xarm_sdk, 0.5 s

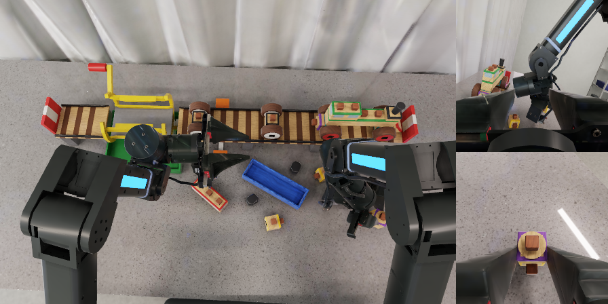R 261 -339 59, -34 -62 -71, -88 48 0, 31. L 376 -23 230, -1 -100 5, -96 2 26, 46. Camera 150 3 845, 33 1 -94, -1 -100 -1
right.set_servo_cartesian([261.4, -338.7, 59.1, 179.7, -44.8, -118.8])
right.set_gripper_position(313)
left.set_servo_cartesian([375.7, -23.4, 229.8, 79.1, -74.5, 10.0])
left.set_gripper_position(464)

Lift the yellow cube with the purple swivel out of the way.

right.set_servo_cartesian([259.9, -336.4, 54.9, 179.5, -43.8, -119.3])
right.set_gripper_position(0)
left.set_servo_cartesian([375.6, -23.4, 230.0, 78.8, -74.7, 10.3])
left.set_gripper_position(475)
